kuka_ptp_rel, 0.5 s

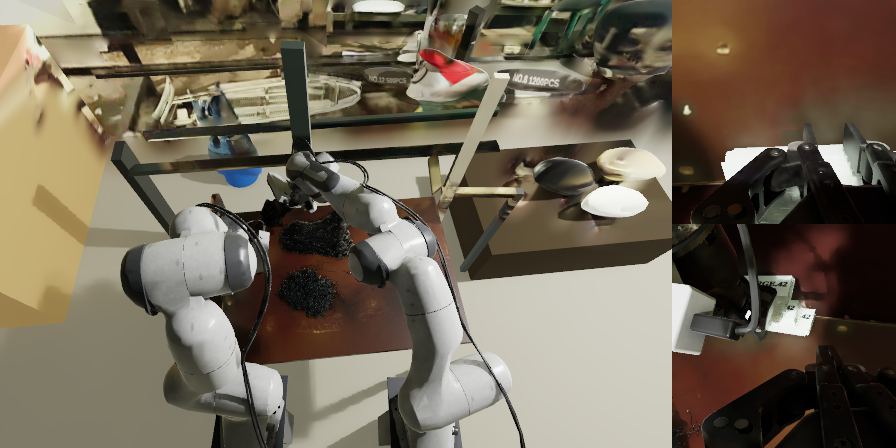R joints 22 60 10 -67 53 107 72, 546 279 102, -47 73 -50, 88 41 -22, 2. L joints -6 14 18 -153 19 167 -100, 399 346 19, -2 14 -99, -100 -4 1, 28. Camera -111 11 1247, 51 0 -86, 1 -100 1

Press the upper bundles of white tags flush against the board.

R: GRIP(1.6)
L: PTP_REL {A1 -6.53, A2 -4.55, A3 0.33, A4 -0.50, A5 17.21, A6 -9.18, A7 -9.89}
L: GRIP(28.2)
